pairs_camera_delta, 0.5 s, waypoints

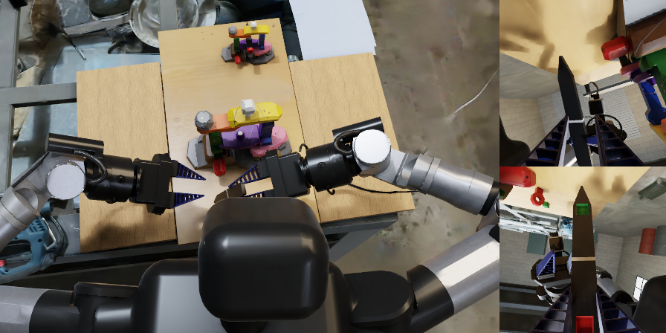R -30 53 934, -92 26 28, 23 96 -13, 27. L -106 44 973, 82 11 56, 9 -99 7, 33. Camera 1063, 1 -33 -94

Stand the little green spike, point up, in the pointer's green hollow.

R: position x=+47 y=+22 z=-35 rotation rx=+35.1 ry=-5.8 rz=-28.1 grip=-10 | L: position x=-60 y=-11 z=+19 rotation rx=+31.6 ry=-4.9 rz=+29.3 grip=-1
